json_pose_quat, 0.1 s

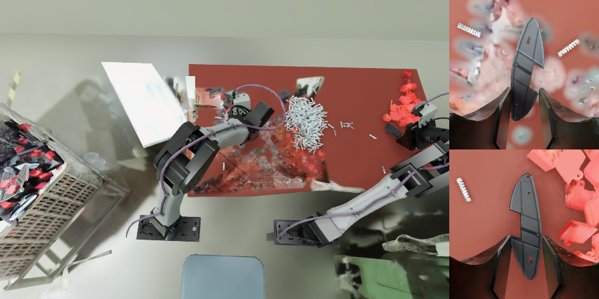R 354 -622 34, 59 28 -76, 50 -86 7, 37. L 381 -1 24, 65 18 -74, 26 -97 0, 33. Camera -40 32 854, 37 2 -93, 4 -100 -1
{"right": {"position": [0.354, -0.622, 0.034], "rotation": [0.057, -0.903, -0.254, -0.340], "gripper": 0.037}, "left": {"position": [0.381, -0.001, 0.024], "rotation": [0.049, -0.924, -0.120, -0.359], "gripper": 0.033}}

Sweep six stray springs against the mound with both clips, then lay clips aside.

{"right": {"position": [0.352, -0.599, 0.026], "rotation": [0.107, -0.894, -0.239, -0.364], "gripper": 0.000}, "left": {"position": [0.377, 0.002, 0.023], "rotation": [0.052, -0.927, -0.116, -0.353], "gripper": 0.000}}
